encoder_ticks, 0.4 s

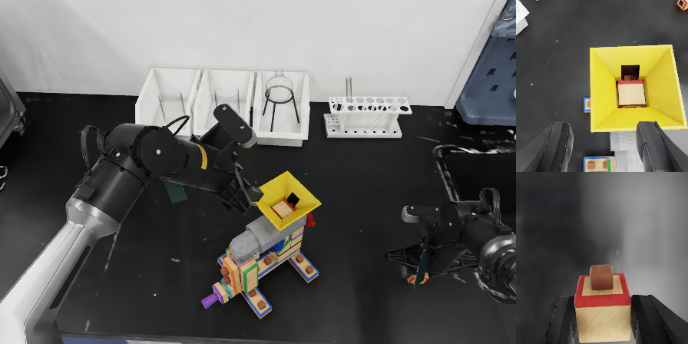R joints 3 103 -69 0 59 4, 342 -278 75, 8 -1 -100, 1 -100 1, 31. L joints -22 100 -104 -21 66 33, 379 64 293, 41 -51 -76, -80 -61 -3, 40. Camera -1 24 766, 65 3 -76, 5 -100 0
2083,3225,1262,2049,2719,2091,31,1794,3180,866,1805,2798,2424,40

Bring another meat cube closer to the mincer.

2147,3200,1283,2059,2719,2300,0,1861,3084,1062,1748,2765,2536,40
